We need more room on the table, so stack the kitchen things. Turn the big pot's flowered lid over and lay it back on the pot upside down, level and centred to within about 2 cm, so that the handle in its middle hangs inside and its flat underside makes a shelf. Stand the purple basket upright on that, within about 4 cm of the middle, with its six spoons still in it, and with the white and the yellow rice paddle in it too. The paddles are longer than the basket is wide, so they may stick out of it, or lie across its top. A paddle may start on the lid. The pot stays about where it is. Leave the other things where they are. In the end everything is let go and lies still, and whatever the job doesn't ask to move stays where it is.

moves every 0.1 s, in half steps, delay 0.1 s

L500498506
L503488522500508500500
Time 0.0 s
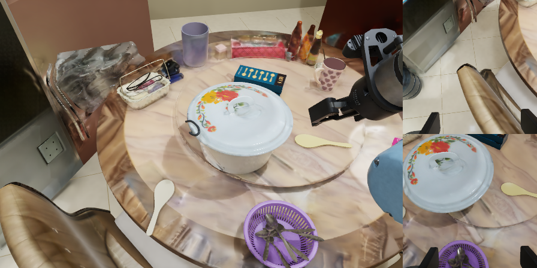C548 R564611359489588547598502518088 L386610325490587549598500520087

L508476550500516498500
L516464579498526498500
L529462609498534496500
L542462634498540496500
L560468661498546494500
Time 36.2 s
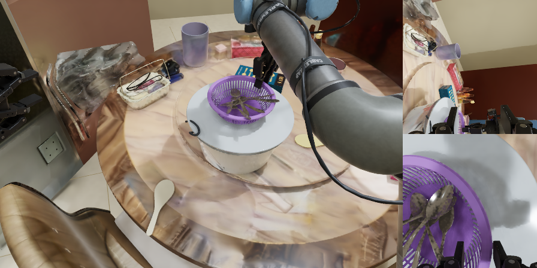C548 R544648435482596481566526570035 L421593365539524589519403517050

R506472508500500498525
R506474506500500498525
R504484506502500500524
R502494502500500500510
hold
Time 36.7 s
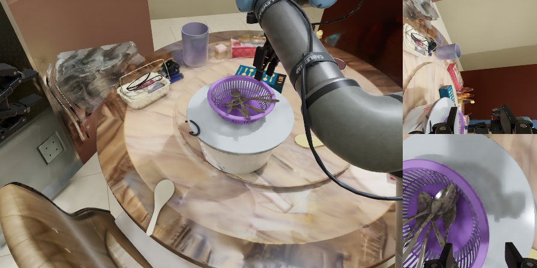C548 R545643436482597481567526570060 L421593365539524589519403517050

hold
hold
hold
R526504507504494500500
R581508516512480499500
R629510522518466499500
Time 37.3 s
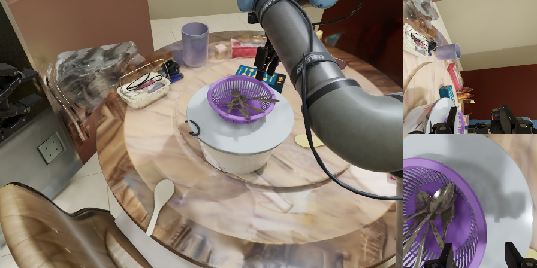C548 R550644437483597482564524573060 L421593365539524589519403517050

R623504518518468497500
R566500507510482498500
R520498501504496500500
R500496498
R500496500
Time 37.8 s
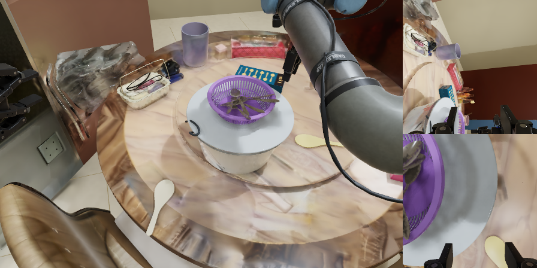C548 R565645439486598488553518583060 L421593365539524589519403517050

R500496498
R500496500
hold
hold
hold
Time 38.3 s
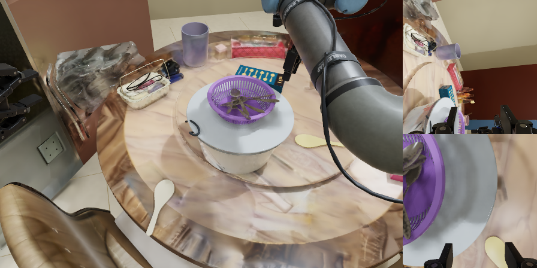C548 R565644439486598488553518583060 L421593365539524589519403517050

R508508502500498498500
R528532505504492498500
R558566507506484498500
R588600504510478496500
R612618497512472493500
R625632482514468491500
R633638468512466491500
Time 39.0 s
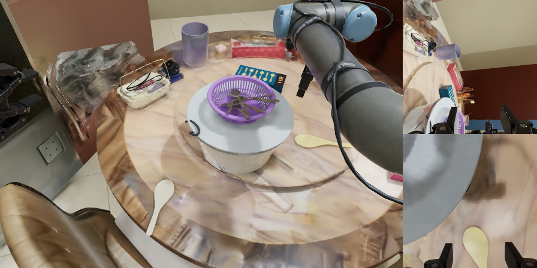C548 R585666439491599493538509592060 L421593365539524589519403517050

R630634452512468491500
R619624442510470492500
R601604437508474492500
R577578444506478492500
R550548462504486494500
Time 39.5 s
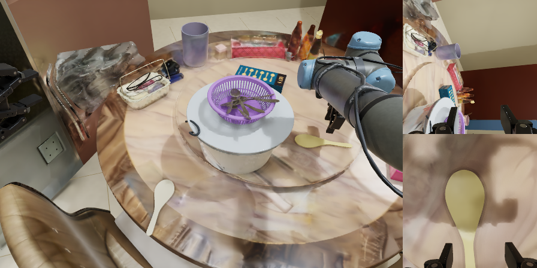C548 R610692427499600499517501599060 L421593365539524589519403517050

R523520483502494496500
R506506496
hold
hold
hold
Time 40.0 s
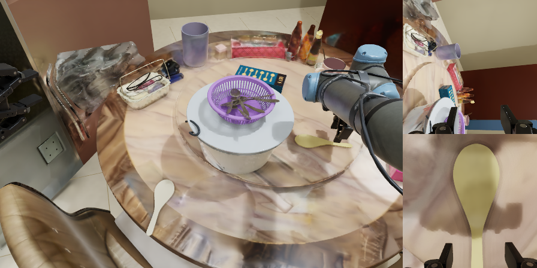C548 R613695425500600500514500599060 L421593365539524589519403517050

hold
R502512500500500500474
R504522500500500500474
R504532500500500500476
R504534498500500500492
R504528498
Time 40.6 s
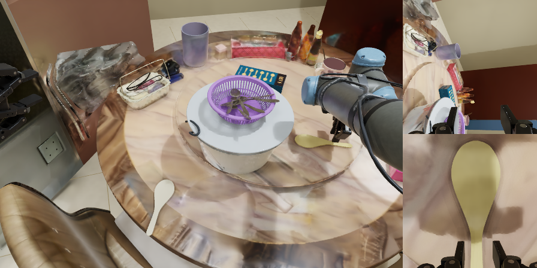C548 R613699425500600501514499599034 L421593365539524589519403517050

R504524498
R502524498
R500524498
R500522498
R500518498
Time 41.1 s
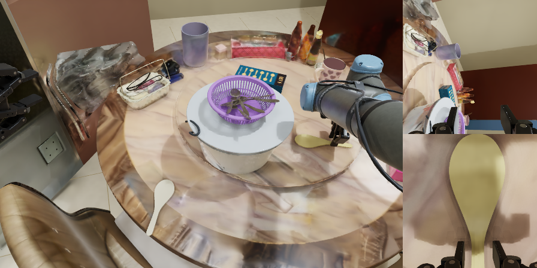C548 R613703425500600501514499599034 L421593365539524589519403517050

R502516498
R502512500
R500510500
R500508500
R500506500
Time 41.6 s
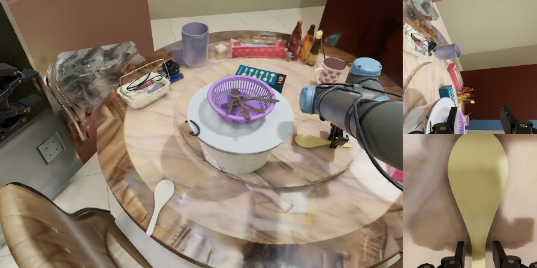C548 R613705425500600501514499599034 L421593365539524589519403517050

R500506498498500500466
R500506498498500500466
R500506498498500500468
R500502502500500500484
R500496502500500500485
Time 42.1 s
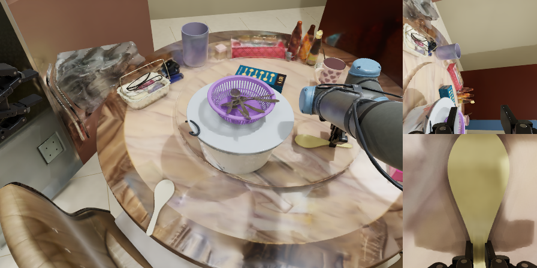C548 R613706424500600500514500599015 L421593365539524589519403517050

R500488500500500500485
R500478500
R500468500
R500470502
R500482500
R500492500
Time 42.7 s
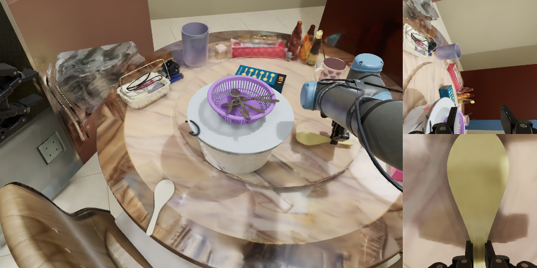C548 R613702424500600500514500599015 L421593365539524589519403517050

R500494500
R500496500
R500496500
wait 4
R498490504500502500490
R487466515498506500490
R471428529498514500490
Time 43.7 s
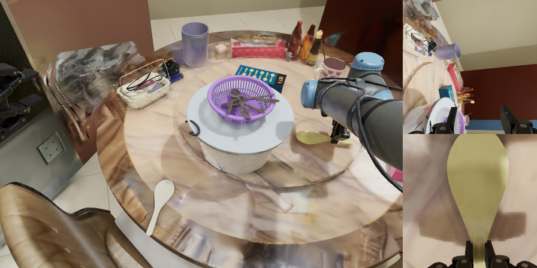C548 R612697426500600499517501599015 L421593365539524589519403517050

R454392538496520498490
R442360539494526496490
R431336531494528496490
R427320517494530494490
R426314502494530494490
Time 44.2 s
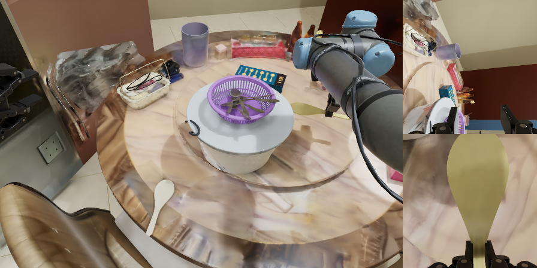C548 R598664432503600494537505593015 L421593365539524589519403517050

R429318485494530492490
R437332473496528494490
R448356466496524494490
R460388468498518496490
R475430477498510496490
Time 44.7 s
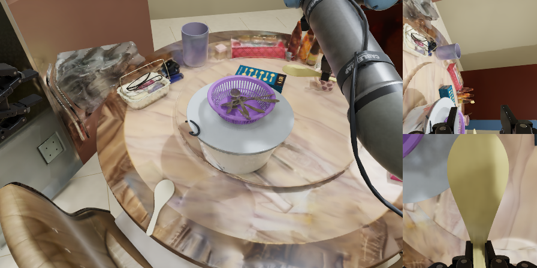C548 R586631426505599490554506584015 L421593365539524589519403517050

R489470488
R498492498
hold
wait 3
R488504499500502500490
R454508492498508498490
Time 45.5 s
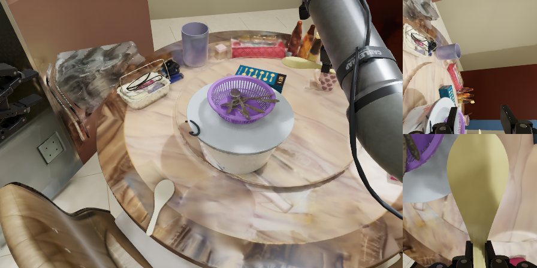C548 R585628425506599489555505584015 L421593365539524589519403517050

R407514482498514496490
R366516468498520494490
R346522453498524492490
R337522444498526490490
R345524435497526488490
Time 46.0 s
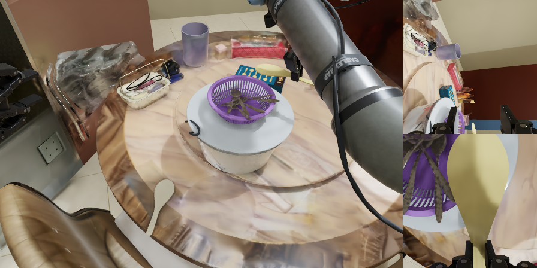C548 R557633418510599486567504574015 L421593365539524589519403517050

R363520436500522490490
R393518443500518492490
R432510461502512496490
R471504479500506498490
R494498494
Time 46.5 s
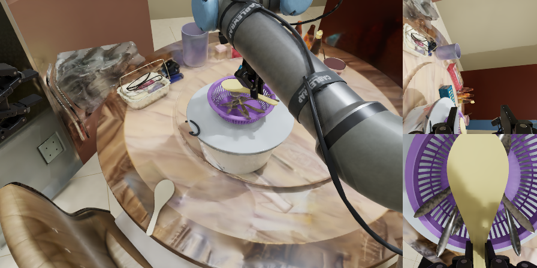C548 R535637408513598484576500565015 L421593365539524589519403517050

hold
hold
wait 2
R500512498
R500524498
R500534498
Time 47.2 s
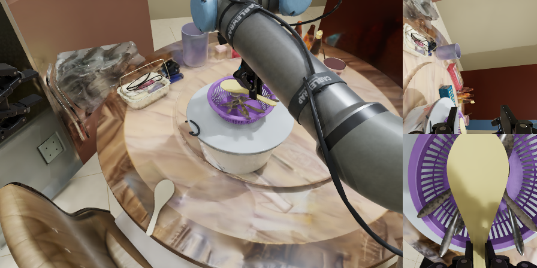C548 R535639407513598484576500565015 L421593365539524589519403517050

R500524498
R500522498
R500522500
R500526500
R500516500
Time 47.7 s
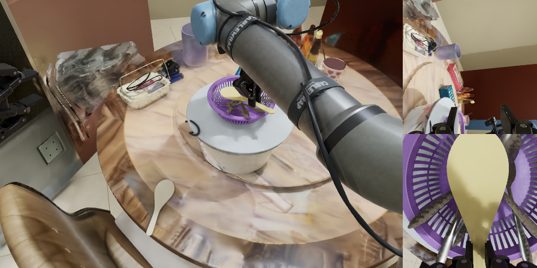C548 R535644407513598484576500565015 L421593365539524589519403517050

R500506498500500500521
R500496498500500500521
R500494498500500500521
R500492500502500500511
R500482500
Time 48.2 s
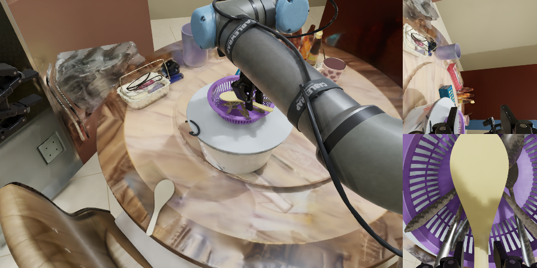C548 R535645407514598484576500565036 L421593365539524589519403517050

R500472500
R500466500
R498464500500500500514
R498466500500500500514
R500466500500500500513
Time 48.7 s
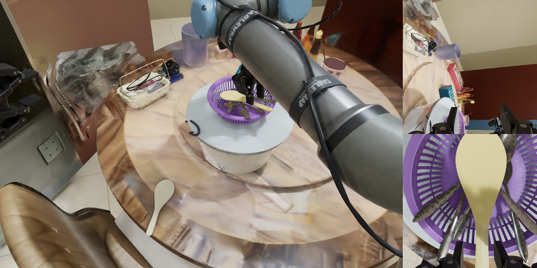C548 R535638407514598484576500565049 L421593365539524589519403517050

R500476500
R500486500
hold
hold
hold
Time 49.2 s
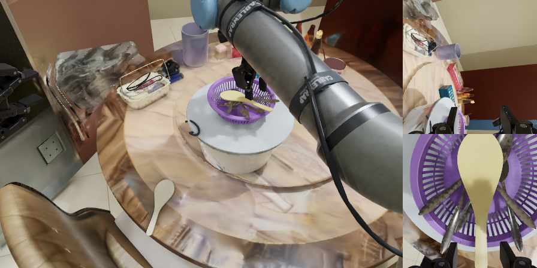C548 R535635407513598484576500565050 L421593365539524589519403517050

R486502497
R451504488504508498500
R403506473506516498500
R364508456510524498500
R343506441512526499500
R341506431512526499500
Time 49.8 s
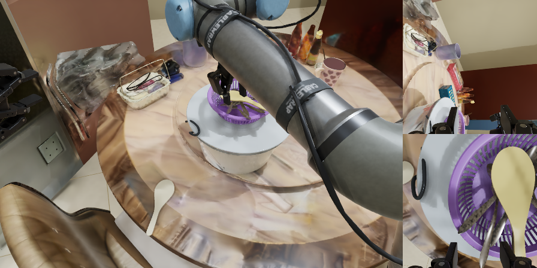C548 R514636401513598488583496555050 L421593365539524589519403517050

R352506427510526500500
R381504434508522500500
R424504454506514502500
R465500478502506502500
R492500494
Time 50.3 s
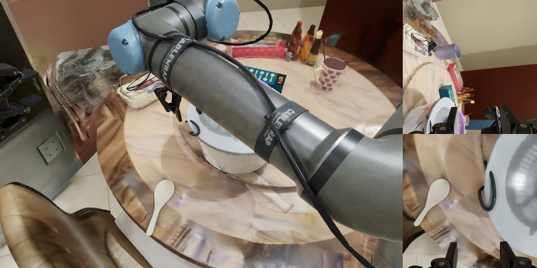C548 R490638388511599492590493542050 L421593365539524589519403517050

hold
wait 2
R496508498
R482528497502506500500
R462558492504514500500
R443590487506524502500
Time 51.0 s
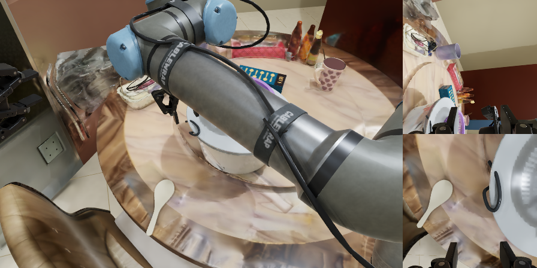C548 R487642388511599492592493539050 L421593365539524589519403517050

R433614477508530502500
R428632465508534504500
R428642453508536504500
R433648445508538506500
R443646435508540506500
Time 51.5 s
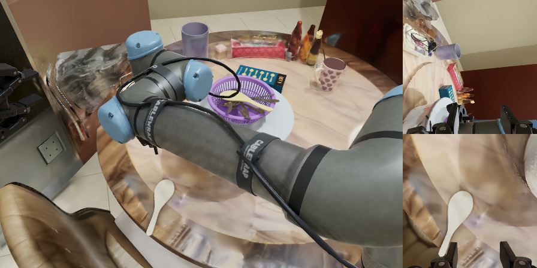C548 R472671380506600496599494513050 L421593365539524589519403517050

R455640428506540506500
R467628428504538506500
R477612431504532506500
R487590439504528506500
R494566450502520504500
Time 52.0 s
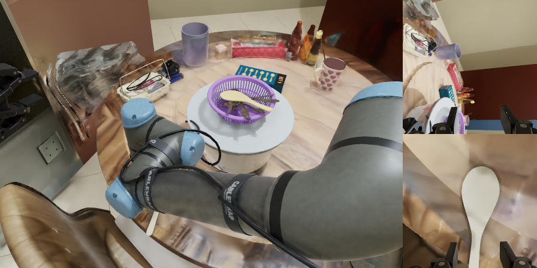C548 R464698365501600500599499485050 L421593365539524589519403517050

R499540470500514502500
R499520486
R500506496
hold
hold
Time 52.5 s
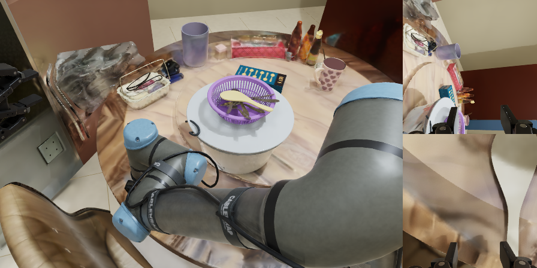C548 R464703361500600500598500479050 L421593365539524589519403517050

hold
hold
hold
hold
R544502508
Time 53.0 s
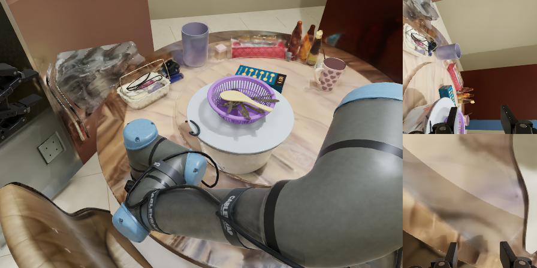C548 R464703361500600500598500479050 L421593365539524589519403517050

R623504518
R655504523
R603500513
R530498505
hold
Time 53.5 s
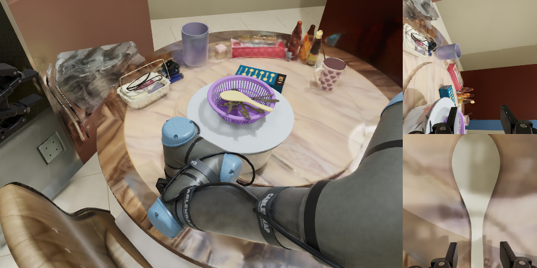C548 R485704364500600500598499479050 L421593365539524589519403517050

hold
hold
R500510502500500500484
R500522502500500500484
R500532500500500500485
R502530500
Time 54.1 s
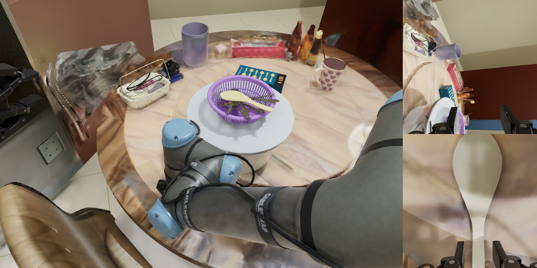C548 R485708364500600500598500479034 L421593365539524589519403517050

R502520500
R502520500
R502520500
R502524500
R502518500
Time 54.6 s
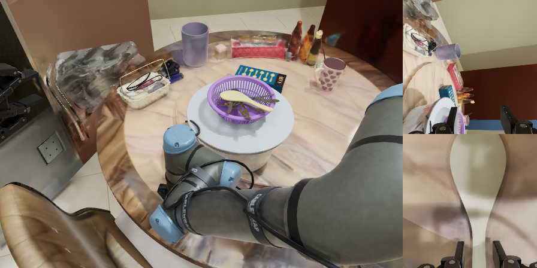C548 R485712364500600500598500479034 L421593365539524589519403517050

R502516500
R502514500
R502510500
R502508500
R502506500
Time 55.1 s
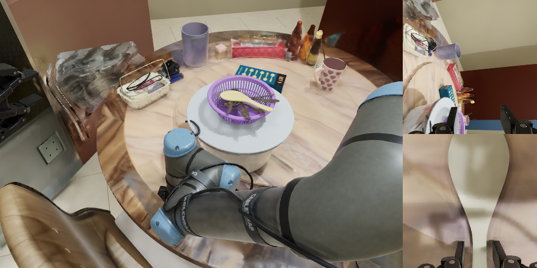C548 R485714364500600500598500479034 L421593365539524589519403517050

R502506500
R502504500500500500466
R502504500500500500466
R502504500500500500468
R500504500500500500484
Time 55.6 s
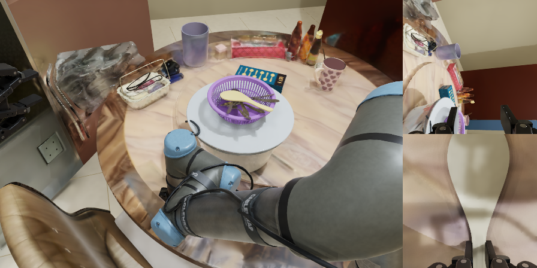C548 R485714364500600500598500479015 L421593365539524589519403517050

R500496500500500498485
R500490500500500498485
R500478496
R494468496
R494470496
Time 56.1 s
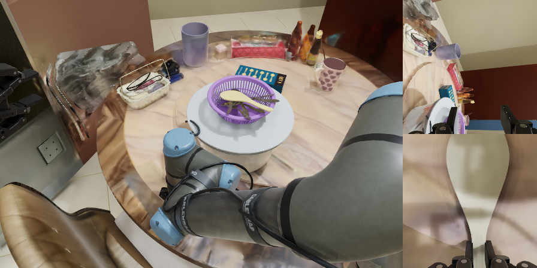C548 R485712363501600500598499479015 L421593365539524589519403517050

R494482498
R496492500
R496496502
R498496502
R498496502
R498496502
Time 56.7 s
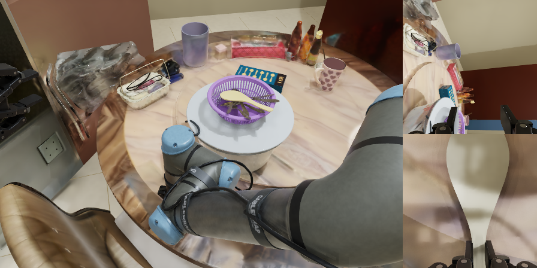C548 R485710363501600500598499479015 L421593365539524589519403517050

hold
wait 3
R496490500
R484462503500498500490
R470422505500494502490
R460380506500490502490
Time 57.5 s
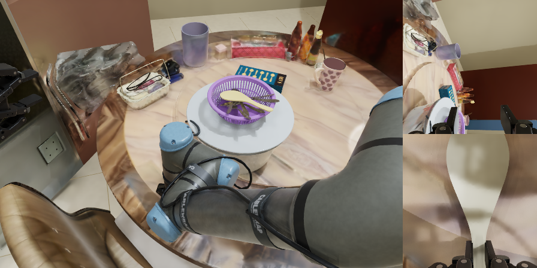C548 R482704363501600500598499480015 L421593365539524589519403517050

R458346500500490500490
R462320492500490500490
R473304481500488500490
R491302472500488500490
R504310464500488500490
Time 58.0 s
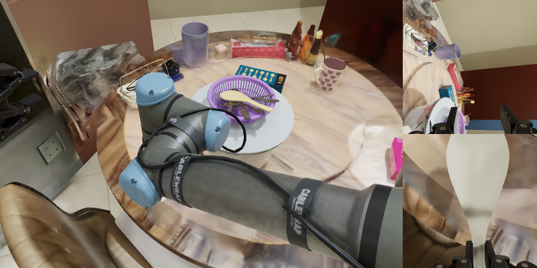C548 R475660360501600500599499489015 L421593365539524589519403517050

R514336463500490500490
R516372467500492500490
R513420479
R508464490
R502492498
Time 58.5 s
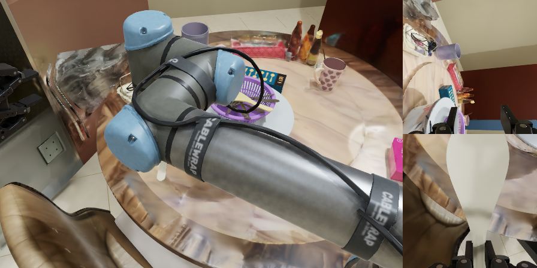C548 R478638355501600500600499493015 L421593365539524589519403517050

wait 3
R505498516500504500490
R521494559498514502490
R546488618494532502490
R578486670490546502490
R609488697490554502490
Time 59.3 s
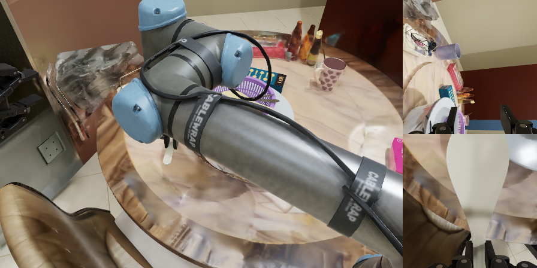C548 R485636372499600497597500477015 L421593365539524589519403517050

R636492704490556502490
R647498683490552502490
R635502648492544504490
R597506594494528502490
R546504542498514502490
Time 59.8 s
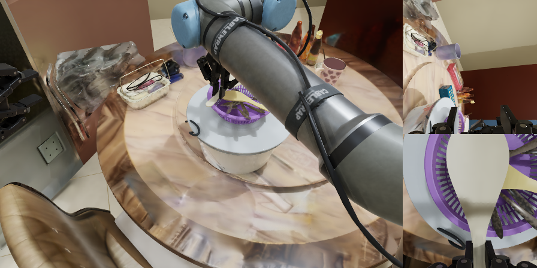C548 R515635411495600492582500443015 L421593365539524589519403517050

R513502511
hold
hold
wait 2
R500512500
R500524500
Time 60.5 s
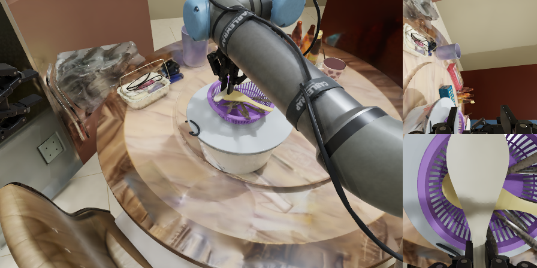C548 R516636412494600492582500442015 L421593365539524589519403517050

R500534498
R500530498
R500530498
R500528500
R500528500
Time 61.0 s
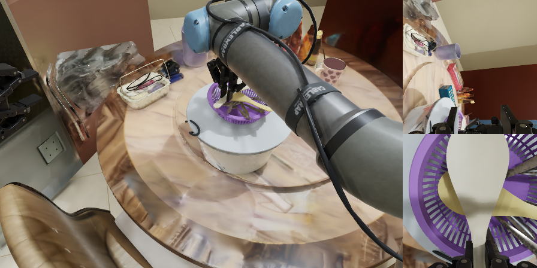C548 R516643411494600492582500442015 L421593365539524589519403517050

R500516500
R500508498500500500521
R500498500500500500521
R500496500500500500521
R500494500500500500511
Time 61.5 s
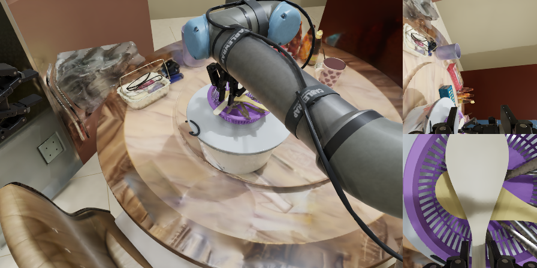C548 R516644412494600492582500442036 L421593365539524589519403517050

R500486500
R500474500
R500468500
R500468500500500500540
R500468500500500500540
